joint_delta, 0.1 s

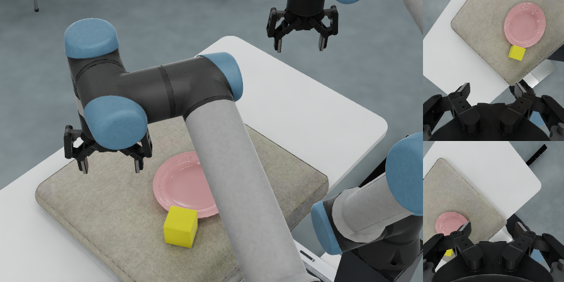R joints -204 -115 99 -74 -90 17, 329 -251 356, 0 -1 -100, -66 -75 1, 85. L joints -204 -113 97 -74 -89 18, 340 252 361, 1 1 -100, -67 -74 -2, 85. Camera -274 602 1184, 48 -47 -74, -70 -72 0

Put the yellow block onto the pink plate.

L493497509494500495500
